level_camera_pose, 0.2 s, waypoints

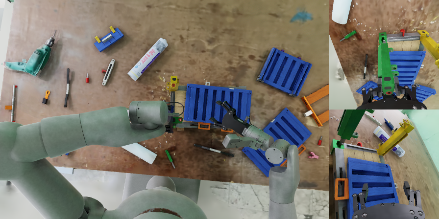R 199 1002 109, -72 40 56, 22 -63 74, 71. L 23 899 71, 25 97 0, 2 -1 100, 24. Camera 1150, 0 99 12, 100 0 0
R550750277428540556522437574071 L506725268525597500502499600024

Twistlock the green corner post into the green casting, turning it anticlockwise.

L506727267524597499503500600000
